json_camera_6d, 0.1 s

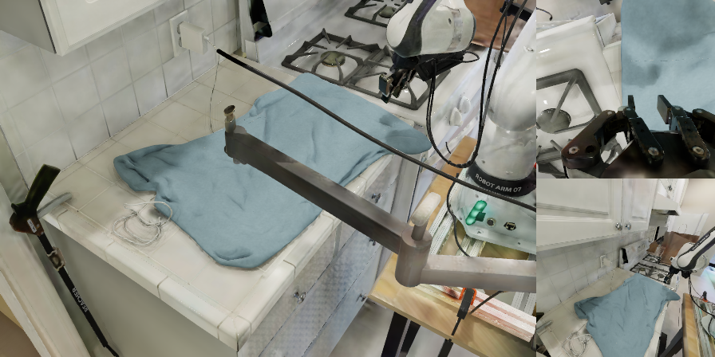R 319 -216 1346, -13 61 78, -78 43 -46, 37. Camera 864, 0 -72 -69
{"arm": {"position": [0.319, -0.216, 1.346], "rotation": [0.617, 0.666, -0.419, -0.776, 0.428, -0.464], "gripper": 0.037}}

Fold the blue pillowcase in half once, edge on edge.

{"arm": {"position": [0.324, -0.215, 1.369], "rotation": [0.629, 0.662, -0.409, -0.768, 0.447, -0.458], "gripper": 0.036}}
